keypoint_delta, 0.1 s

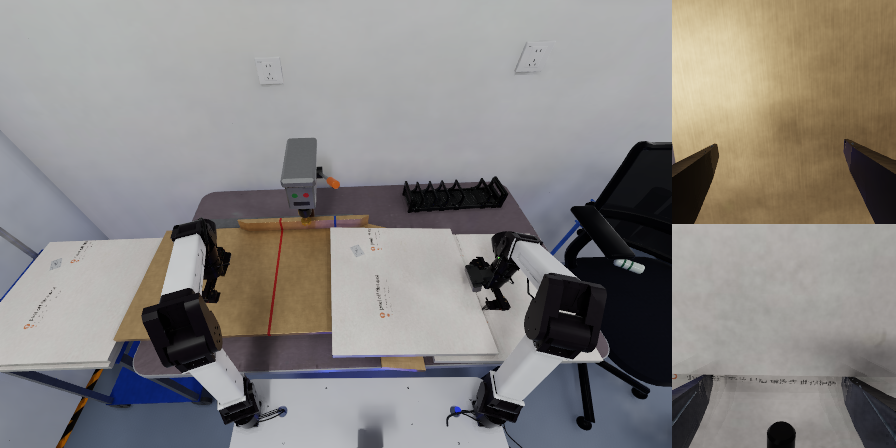R 420 805 416, -12 99 -3, -2 3 100, 88. L -362 729 412, -13 99 -1, -2 1 100, 87. Camera 863, -2 75 67, 100 3 0

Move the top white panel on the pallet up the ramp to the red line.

R459500506478498497476496506 L524499497507502500511499491
